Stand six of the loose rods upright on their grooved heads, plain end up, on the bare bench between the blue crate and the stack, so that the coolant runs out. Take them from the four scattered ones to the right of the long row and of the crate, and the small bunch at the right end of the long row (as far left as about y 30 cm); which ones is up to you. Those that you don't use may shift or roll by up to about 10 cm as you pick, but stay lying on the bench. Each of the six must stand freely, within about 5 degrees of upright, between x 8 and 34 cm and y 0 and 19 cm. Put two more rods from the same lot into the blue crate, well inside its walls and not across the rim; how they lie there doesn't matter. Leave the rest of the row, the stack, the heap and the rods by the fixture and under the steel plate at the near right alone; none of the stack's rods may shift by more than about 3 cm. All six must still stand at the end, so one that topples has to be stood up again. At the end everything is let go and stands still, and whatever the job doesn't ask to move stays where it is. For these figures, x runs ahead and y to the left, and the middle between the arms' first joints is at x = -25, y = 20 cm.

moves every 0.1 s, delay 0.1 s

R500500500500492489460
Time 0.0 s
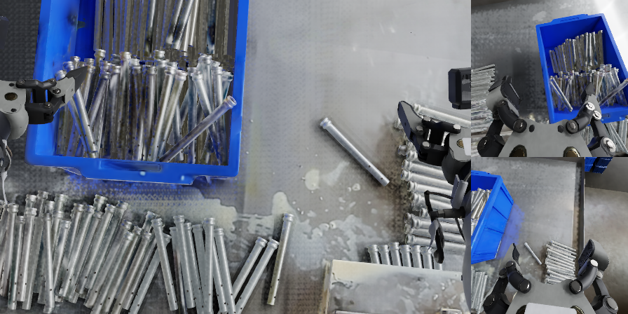C581 R560689304495554584600499507121e599702197 L440689313516559579598501479121e389698215

R500500500501485477460
R501500500501479466460e537462495
R501500500501474460460e541453495
R504500499501472457460
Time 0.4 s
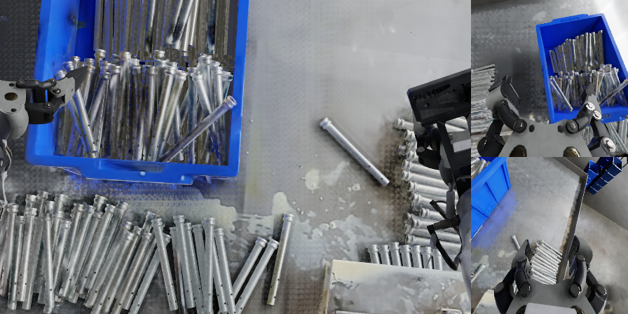C581 R558690303493553584588464530071e607694196 L440689313516559579598501479121e389698215

R504500499501473457466
R504500500501477462482
R502499500502479467493
R500502500500485480500
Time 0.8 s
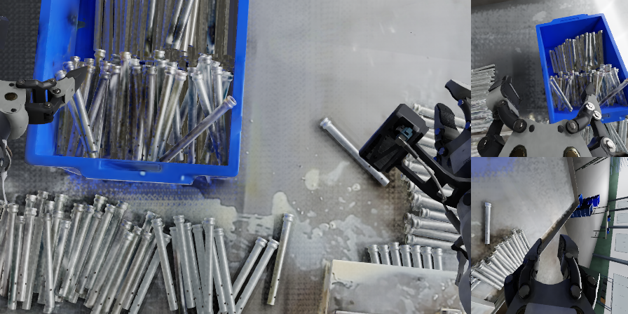C581 R559691303492554584538424553031e616680196 L440689313516559579598501479121e389698215

R499505499498491491500
R497508499496490492500
R496512499495487490500
R497512500495486490500
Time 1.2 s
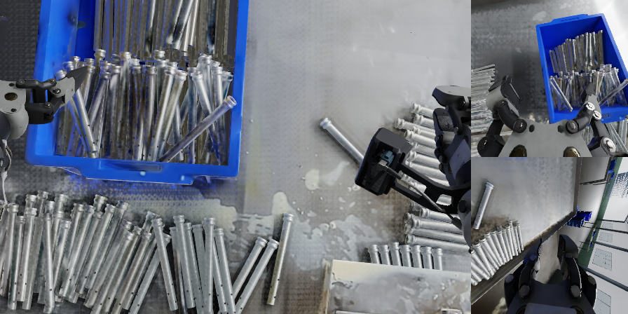C581 R558694301487559580514421560031e618676195 L440689313516559579598501479121e389698215

R497512499494486490500
R497511500494486489500
R496511500495485490500
R495511500495485491500e503488508
